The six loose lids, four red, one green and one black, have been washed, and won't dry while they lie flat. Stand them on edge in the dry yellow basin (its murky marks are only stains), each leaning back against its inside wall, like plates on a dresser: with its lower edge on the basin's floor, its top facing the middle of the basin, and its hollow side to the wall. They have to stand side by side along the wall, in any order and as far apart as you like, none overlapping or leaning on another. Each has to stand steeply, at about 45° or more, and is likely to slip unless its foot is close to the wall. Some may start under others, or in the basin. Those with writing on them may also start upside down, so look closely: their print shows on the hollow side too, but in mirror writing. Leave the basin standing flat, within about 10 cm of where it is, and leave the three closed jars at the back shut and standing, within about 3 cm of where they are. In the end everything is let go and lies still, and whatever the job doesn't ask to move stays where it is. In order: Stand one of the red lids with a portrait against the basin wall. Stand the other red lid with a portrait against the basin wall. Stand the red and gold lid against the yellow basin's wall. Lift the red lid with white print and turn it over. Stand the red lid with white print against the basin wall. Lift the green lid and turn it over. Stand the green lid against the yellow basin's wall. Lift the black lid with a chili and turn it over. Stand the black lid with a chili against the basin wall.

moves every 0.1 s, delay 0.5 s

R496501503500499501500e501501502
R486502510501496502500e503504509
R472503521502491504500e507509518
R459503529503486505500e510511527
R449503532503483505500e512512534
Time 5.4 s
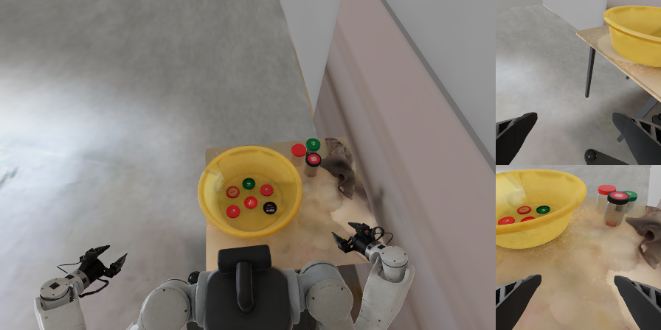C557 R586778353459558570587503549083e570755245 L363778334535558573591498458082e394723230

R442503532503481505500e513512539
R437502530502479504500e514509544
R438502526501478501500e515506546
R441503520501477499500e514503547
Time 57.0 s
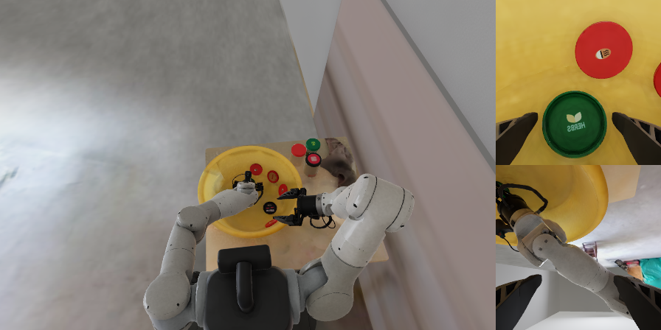C557 R519744364416550518475494403082e567643318 L493821432506576564600500491081e444731340

L500501500500500500486
L500501500500500500486
L500500500500500500486
L500500500500500500486
L500500500500500500486
L500500500500500500493
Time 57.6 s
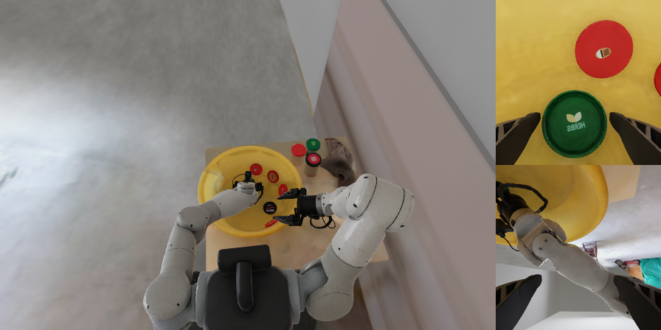C557 R519744364416550518475494403082e567643318 L493821432506576564600500491071e444732340

L502500496497499497493e495499500
L507494488489499488493e482495501
L515480481483500478490e467491501
L522460481484501473490e461489499
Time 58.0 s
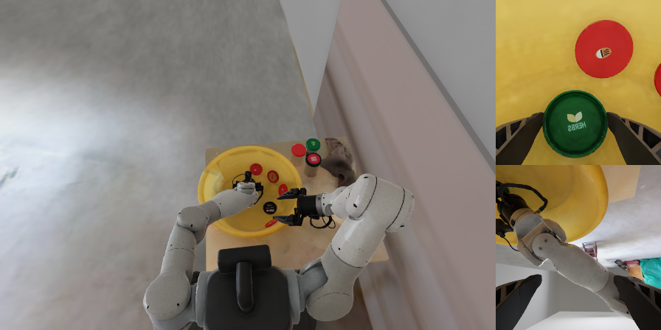C557 R519744364416550518475494403082e567643318 L493821432506576564600500491066e444732340

L526447487488503474490e465488497
L519456493494503482490e477491498
L508480497499501493490e490496499
L502496498
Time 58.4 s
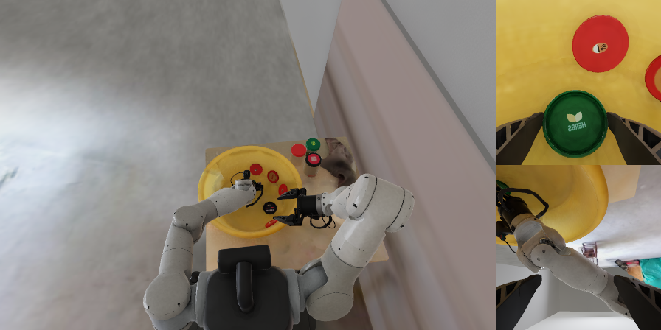C557 R519744364416550518475494403082e567643318 L495818426518584552598482494066e438730341

hold
hold
hold
hold
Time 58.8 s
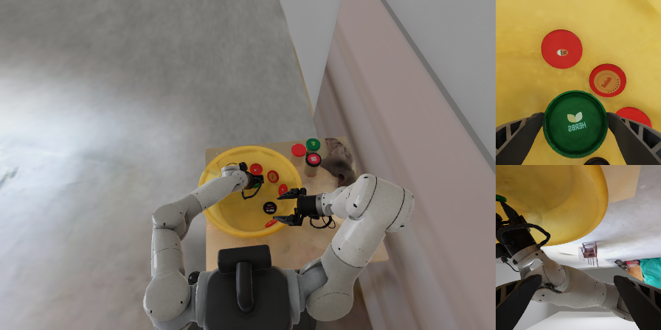C557 R519744364416550518475494403082e567643318 L502802423541581541590457495066e428726340

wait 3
L507496491496502493490e495502497
L526480470488505477490e481508490
L538450452483508459490e467514481
L535418449485510451490e460515474
L517406458490508455490e464512474
L505428473495506470490e477507481
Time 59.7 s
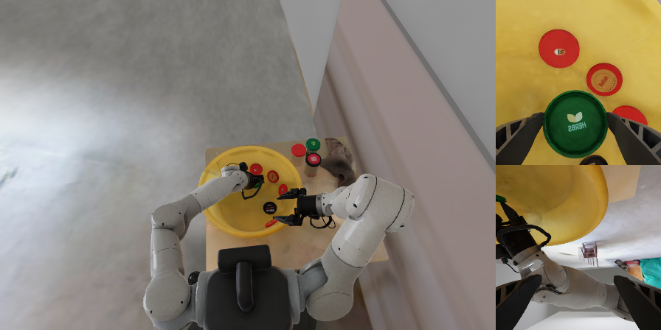C557 R519744364416550518475494403082e567643318 L504802421545581538588454495066e424727339

L500471488498503488490e491503493
L502494497
hold
hold
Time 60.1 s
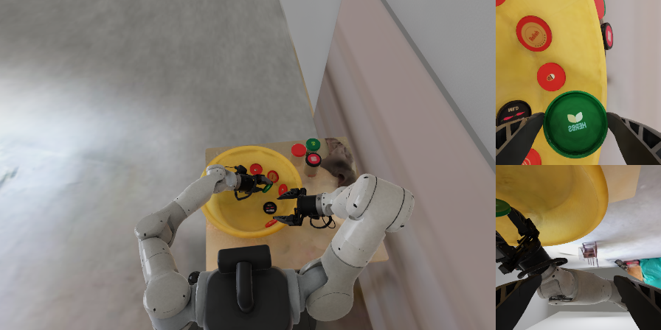C557 R519744364416550518475494403082e567643318 L515772401589543514543410503066e413731333

hold
R498504506500501501500e506505505
R494516521500505503500e520519515
R493530538500511505500e536536525
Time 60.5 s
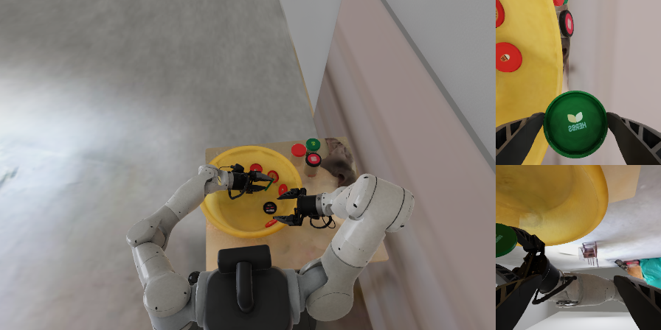C557 R519744364416550518475494403082e569644319 L515764398594534511533406504066e409732329

R496537549501516506500e544549526
R505538555502519505500e544554520
R513533550503519503500e536549511
R513522533502514501500e523532504
R506509512500505501500e509513501
R501502502
